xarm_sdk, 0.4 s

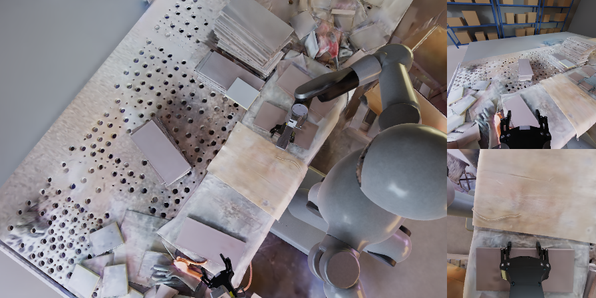R 277 -121 64, -5 35 -94, 99 12 -1, 69. L 254 442 293, 74 -31 -60, -37 -93 1, 69. Camera 339 255 1281, 10 -16 -98, -84 -54 0
right.set_servo_cartesian([276.9, -121.1, 63.8, -179.6, -20.5, 96.8])
right.set_gripper_position(850)
left.set_servo_cartesian([254.5, 441.7, 292.9, 179.1, -53.2, -21.3])
left.set_gripper_position(850)

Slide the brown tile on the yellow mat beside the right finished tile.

right.set_servo_cartesian([287.2, -146.5, 61.5, -179.8, -20.0, 91.3])
